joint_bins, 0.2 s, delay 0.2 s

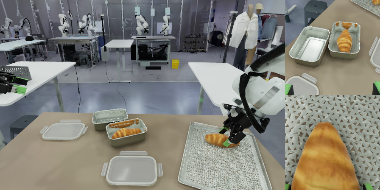R joints 1 15 -12 -126 44 131 -120, 552 -408 19, 9 48 -87, 98 -18 0, 80. L joints -47 -60 55 -148 -12 138 72, 460 377 324, 44 -77 -46, -87 -50 0, 83. Camera -86 -38 544, 91 1 -42, 1 -100 -1

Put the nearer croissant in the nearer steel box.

127 125 127 129 125 124 129 83 128 128 128 128 128 128 128 255
